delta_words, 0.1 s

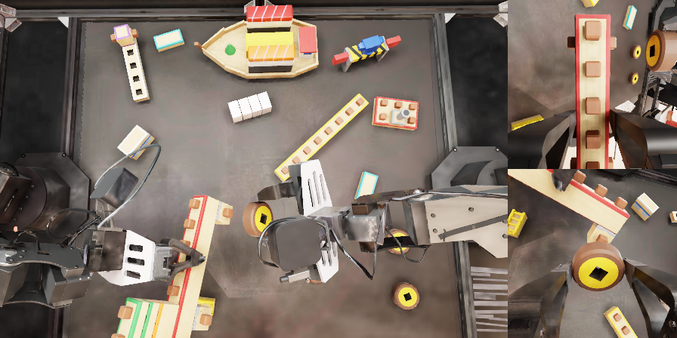R 9 470 -14, -75 66 -2, -19 -19 96, 51. L -100 482 -69, 66 75 -2, 75 -66 2, 31. Camera 697, 0 99 13, 100 0 0

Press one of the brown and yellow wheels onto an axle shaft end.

R left 11 down 10 away 8 tipnear 1 cw 1 close 40 L close 31
